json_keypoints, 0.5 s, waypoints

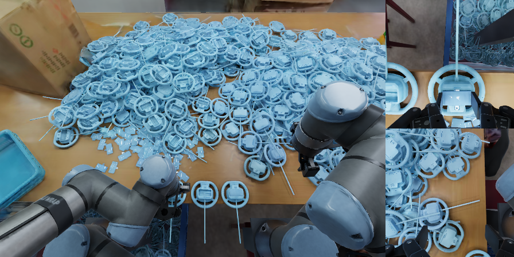R 251 -340 202, 0 -25 -97, -100 -1 0, 87. L 167 67 40, 0 0 -100, -2 100 0, 48. Camera 60 -13 762, 46 0 -89, 0 -100 0
{"right": {"points": [250.6, -309.3, 317.9, 304.5, -339.1, 201.8, 197.4, -340.6, 201.9]}, "left": {"points": [166.8, 67.6, 160.4, 166.2, 101.1, 40.2, 167.4, 32.9, 40.5]}}

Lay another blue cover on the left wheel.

{"right": {"points": [249.8, -307.7, 317.7, 304.4, -338.1, 202.0, 196.9, -339.8, 201.7]}, "left": {"points": [165.9, 68.0, 160.2, 165.0, 106.1, 40.0, 166.6, 28.9, 40.3]}}
